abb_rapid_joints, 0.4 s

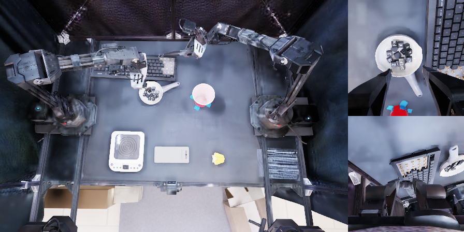R joints -48 16 13 -134 -42 120, 289 -60 108, -1 63 -77, -95 23 20, 23. L joints 22 5 16 0 70 -156, 133 132 127, 0 2 -100, 100 -6 0, 47. Camera -254 -15 1004, 25 1 -97, 1 -100 -1
T_ROB_R: MoveAbsJ [-47.6,16.0,13.5,-134.1,-42.0,120.1], vmax, fine, tool0;
T_ROB_R: g_MoveTo 23.0;
T_ROB_L: MoveAbsJ [22.1,4.5,15.8,0.4,70.3,-155.6], vmax, fine, tool0;
T_ROB_L: g_MoveTo 46.7;

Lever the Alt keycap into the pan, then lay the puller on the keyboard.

T_ROB_R: MoveAbsJ [-44.4,20.0,17.7,-105.2,-32.9,86.6], vmax, fine, tool0;
T_ROB_R: g_MoveTo 0.0;
T_ROB_L: MoveAbsJ [23.5,0.7,17.0,0.1,72.7,-154.7], vmax, fine, tool0;
T_ROB_L: g_MoveTo 47.7;
